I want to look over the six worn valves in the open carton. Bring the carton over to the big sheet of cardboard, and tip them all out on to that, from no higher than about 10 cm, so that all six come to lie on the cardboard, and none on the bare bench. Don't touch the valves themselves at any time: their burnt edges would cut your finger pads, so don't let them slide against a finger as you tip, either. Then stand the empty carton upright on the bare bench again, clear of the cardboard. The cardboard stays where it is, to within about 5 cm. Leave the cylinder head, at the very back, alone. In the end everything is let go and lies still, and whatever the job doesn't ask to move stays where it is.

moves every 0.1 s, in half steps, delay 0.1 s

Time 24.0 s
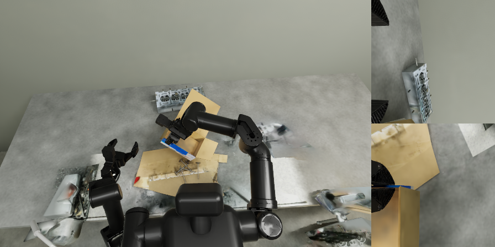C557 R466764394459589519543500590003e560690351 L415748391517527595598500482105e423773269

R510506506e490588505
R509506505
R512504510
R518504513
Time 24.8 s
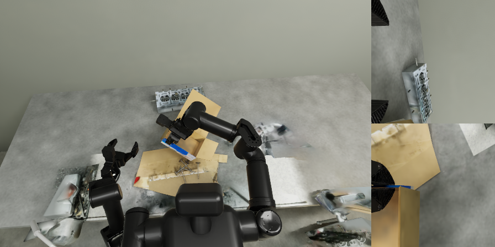C557 R467765394460589519543500590003e559702352 L415748391517527595598500482105e423773269

hold
hold
hold
hold
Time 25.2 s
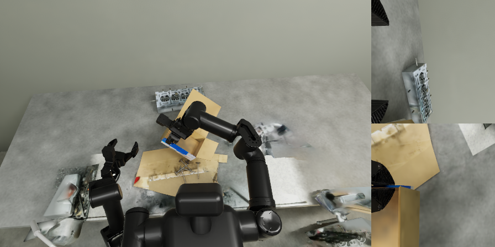C557 R467765395459589519543500590003e559703352 L415748391517527595598500482105e423773269

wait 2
R497486485499506504497
R495472469496512507497
R490458447495518515497
R489448436494524519497e558506500
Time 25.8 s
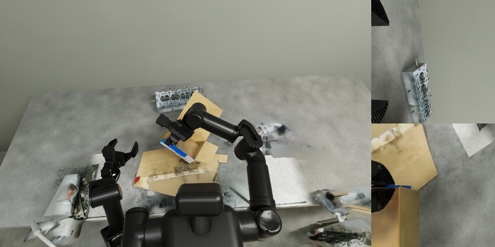C557 R466760390458588521550503587003e562705352 L415748391517527595598500482105e423773269

R492444417493530523497e578512495
R503442413498538524497
R511454404496536526497
R521460408498536527497
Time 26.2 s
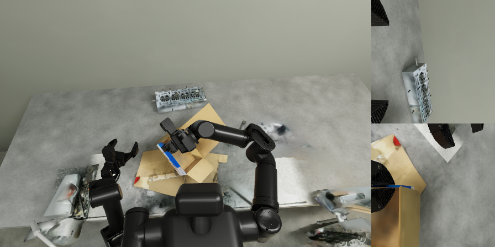C557 R465748375450580531569516571003e576710351 L415748391517527595598500482105e423773269

R554472425499538526497
R580482437499538523497e592530466
R611500471495532512497e614498455
R633514495494524500497
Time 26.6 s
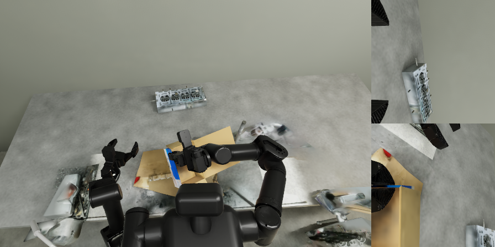C557 R477742362448572545582529549003e592719344 L415748391517527595598500482105e423773269

R639524521491520495497
R635530526489514491497
R636534534489512488497e603454417
R633538535488508487497e587452416
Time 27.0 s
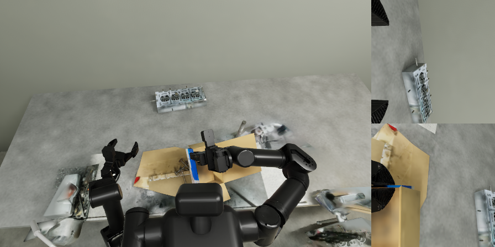C557 R505748365456577546589528536003e615716331 L415748391517527595598500482105e423773269

R638542539486510483497
R636548534483510483497
R633552529482510484497
R633554526480510483497
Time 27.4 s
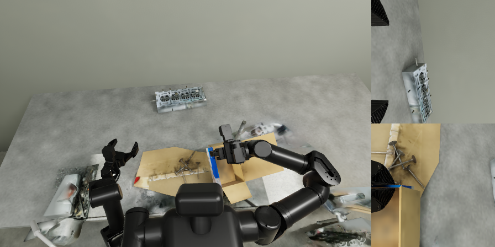C557 R532757372468586539593521529003e628709317 L415748391517527595598500482105e423773269

R631560519477512483497
R629564515477514483497
R627570508475514484497
R625574504473516482497
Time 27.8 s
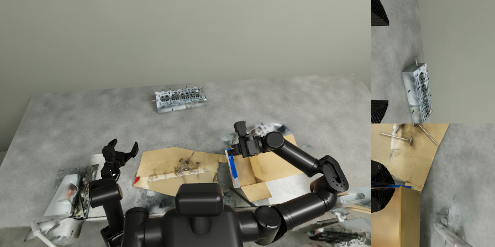C557 R558769376482595527597513520003e632708310 L415748391517527595598500482105e423773269

R619576502473518482497
R613576499473516482497
R587570500478512486497
R562564501482512490497
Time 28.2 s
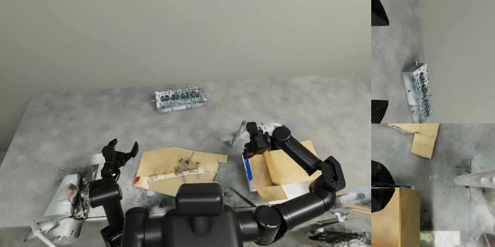C557 R582784377496599511600503508003e631710311 L415748391517527595598500482105e423773269

R530550499491506495497
R510538498
R498526496
R500520497
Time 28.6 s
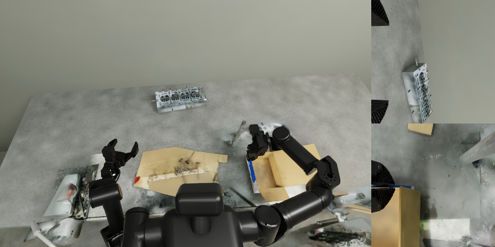C557 R588793377500600505600500504003e630712313 L415748391517527595598500482105e423773269

R500514497
R497510497
R498506499
R498504499
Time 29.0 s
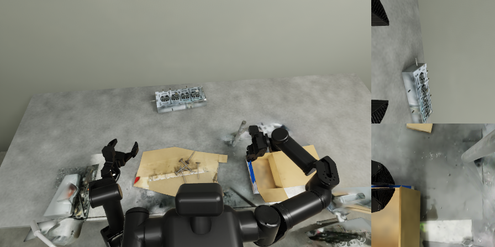C557 R588795377500600505600500504003e629713313 L415748391517527595598500482105e423773269

hold
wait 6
R501500498499500502529
R501500498499500502529
R500496500500500500540
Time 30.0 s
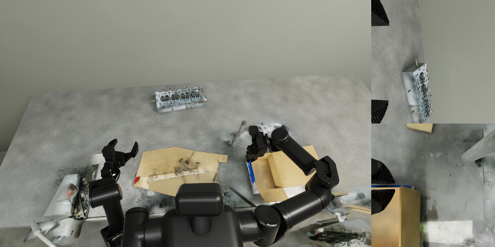C557 R588796377500600505600500504015e629713313 L415748391517527595598500482105e423773269

R498494499500500500530
R498478499501500498540
R500460500503500500530
R507428498516500503540
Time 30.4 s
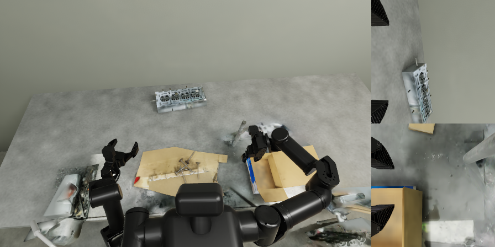C557 R587793376500600504600500504060e630712312 L415748391517527595598500482105e423773269

R512406492527500502533
R518404481536500501529
R519416472538498501517
R528436461528500501508
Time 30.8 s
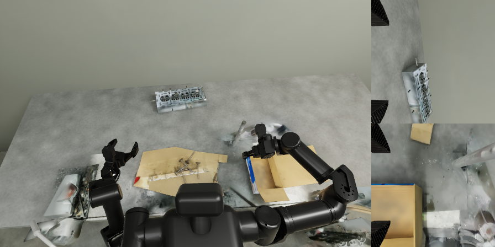C557 R590777373499597524600501504100e636705298 L415748391517527595598500482105e423773269

R526452457518500500500
R518474476508500499500
R507488495
R499496502
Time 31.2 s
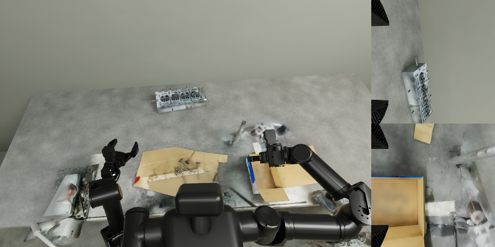C557 R594770367499594534600500504106e640699282 L415748391517527595598500482105e423773269

R499496502
R500496503
R499496502
hold
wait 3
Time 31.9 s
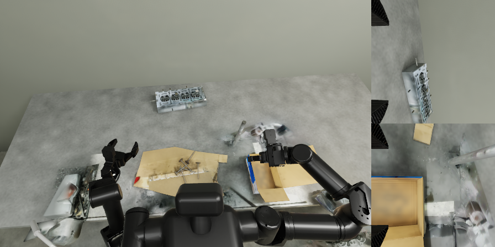C557 R594769367499594534600500504106e640699282 L415748391517527595598500482105e423773269

hold
hold
hold
hold
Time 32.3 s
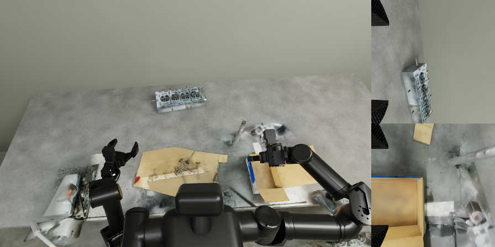C557 R594769367498594534600500504106e640699282 L415748391517527595598500482105e423773269

hold
hold
hold
hold
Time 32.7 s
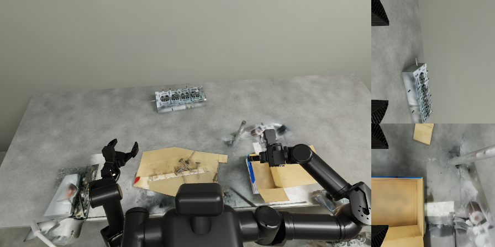C557 R594769367498594534600500504106e640699282 L415748391517527595598500482105e423773269

hold
hold
hold
hold
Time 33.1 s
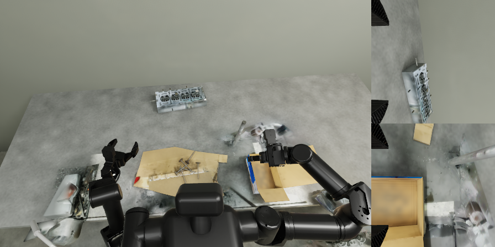C557 R594769367498594534600500504106e640699282 L415748391517527595598500482105e423773269

done
